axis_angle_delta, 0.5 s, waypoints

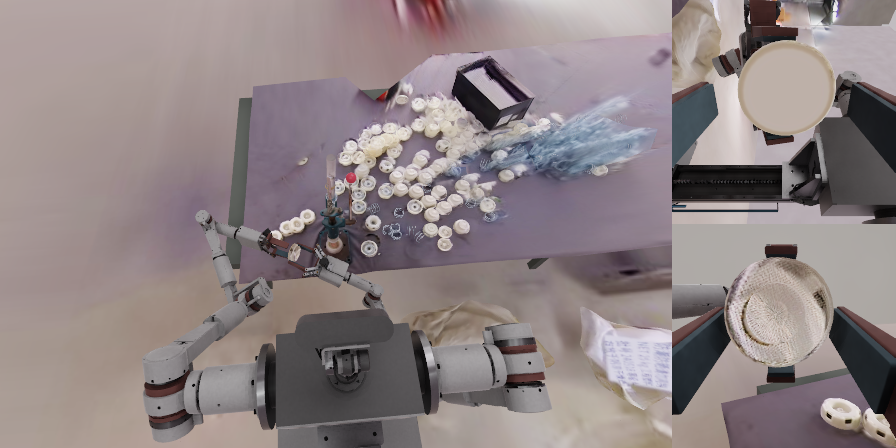R 445 137 175, 41 88 25, 90 -43 1, 62. L 452 152 178, -42 -91 0, 0 0 100, 78. Camera -90 12 1296, 50 -2 -87, -8 -100 -2

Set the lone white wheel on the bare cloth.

right position: 0.1 -0.2 0.1; rotation: -1.00 0.04 0.03 0.5; gripper: 2.1
left position: -0.6 -1.2 0.0; rotation: -0.14 -0.27 -0.95 0.3; gripper: 2.8
